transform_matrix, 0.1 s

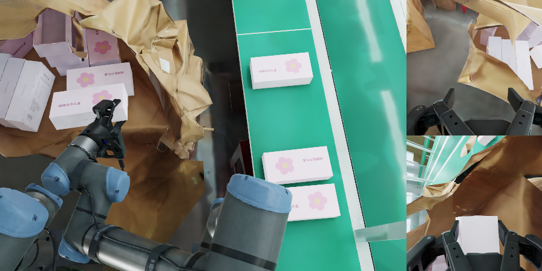R 430 11 264, 82 -20 -53, -56 -10 -82, 64. L 372 540 426, 48 3 -87, 3 -100 -2, 87. Camera 55 -333 1228, 31 9 -95, 10 -99 -6
right matrix: -0.114 -0.558 0.822 0.430 -0.974 -0.098 -0.202 0.011 0.193 -0.824 -0.533 0.264; gripper: 0.064
left matrix: 0.874 0.025 0.484 0.372 0.011 -0.999 0.032 0.540 0.485 -0.022 -0.874 0.426; gripper: 0.087

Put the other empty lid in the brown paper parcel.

right matrix: -0.113 -0.559 0.822 0.446 -0.974 -0.101 -0.203 0.014 0.196 -0.823 -0.533 0.217; gripper: 0.024
left matrix: 0.874 0.025 0.484 0.372 0.011 -0.999 0.032 0.540 0.485 -0.023 -0.874 0.426
